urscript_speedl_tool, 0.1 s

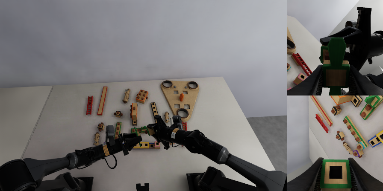R 19 650 305, -67 55 50, 26 80 -54, 31. L -44 642 264, 92 1 38, 30 -65 -70, 31. Camera 887, -2 79 62, 100 3 0

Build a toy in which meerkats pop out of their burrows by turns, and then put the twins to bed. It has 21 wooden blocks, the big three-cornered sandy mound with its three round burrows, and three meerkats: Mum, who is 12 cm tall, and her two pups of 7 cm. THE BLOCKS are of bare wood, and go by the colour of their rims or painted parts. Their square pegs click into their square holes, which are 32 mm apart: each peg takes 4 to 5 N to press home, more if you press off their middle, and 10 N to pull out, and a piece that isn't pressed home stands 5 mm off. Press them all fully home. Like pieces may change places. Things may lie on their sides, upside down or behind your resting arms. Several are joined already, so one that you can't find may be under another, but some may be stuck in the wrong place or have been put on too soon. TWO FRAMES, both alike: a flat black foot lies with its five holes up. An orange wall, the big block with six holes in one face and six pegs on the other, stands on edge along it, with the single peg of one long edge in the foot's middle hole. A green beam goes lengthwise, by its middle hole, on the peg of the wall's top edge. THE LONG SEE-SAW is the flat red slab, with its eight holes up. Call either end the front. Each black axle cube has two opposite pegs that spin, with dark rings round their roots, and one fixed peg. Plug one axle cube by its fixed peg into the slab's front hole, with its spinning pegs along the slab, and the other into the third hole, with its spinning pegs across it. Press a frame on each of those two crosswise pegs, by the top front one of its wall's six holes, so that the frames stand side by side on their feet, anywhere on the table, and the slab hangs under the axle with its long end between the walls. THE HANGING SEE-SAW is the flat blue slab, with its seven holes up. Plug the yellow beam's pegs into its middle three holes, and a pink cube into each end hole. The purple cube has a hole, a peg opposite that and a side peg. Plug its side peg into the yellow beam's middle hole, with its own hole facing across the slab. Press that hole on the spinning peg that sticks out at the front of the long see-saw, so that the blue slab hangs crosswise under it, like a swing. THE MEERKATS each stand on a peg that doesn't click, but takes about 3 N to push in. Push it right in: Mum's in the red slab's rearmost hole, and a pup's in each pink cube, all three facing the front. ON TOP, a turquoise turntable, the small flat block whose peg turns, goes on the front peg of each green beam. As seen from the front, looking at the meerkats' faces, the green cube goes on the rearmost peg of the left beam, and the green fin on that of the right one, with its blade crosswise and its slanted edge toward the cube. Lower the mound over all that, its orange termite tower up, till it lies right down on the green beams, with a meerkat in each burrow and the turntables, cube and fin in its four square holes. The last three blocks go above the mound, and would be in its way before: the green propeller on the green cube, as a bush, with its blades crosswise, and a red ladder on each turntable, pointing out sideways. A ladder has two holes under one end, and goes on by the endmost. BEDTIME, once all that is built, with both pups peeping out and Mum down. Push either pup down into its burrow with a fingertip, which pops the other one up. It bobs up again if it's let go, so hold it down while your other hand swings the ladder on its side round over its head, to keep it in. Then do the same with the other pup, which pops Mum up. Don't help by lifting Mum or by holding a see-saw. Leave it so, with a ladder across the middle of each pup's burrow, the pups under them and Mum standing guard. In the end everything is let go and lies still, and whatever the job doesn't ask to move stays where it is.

speedl(in_tool([0.007, -0.005, -0.006, 0.00, 0.00, 0.00]), a=5) # right
rq_move(255) # right
speedl(in_tool([-0.002, 0.003, -0.002, 0.00, 0.00, 0.00]), a=5) # left
rq_move(255) # left
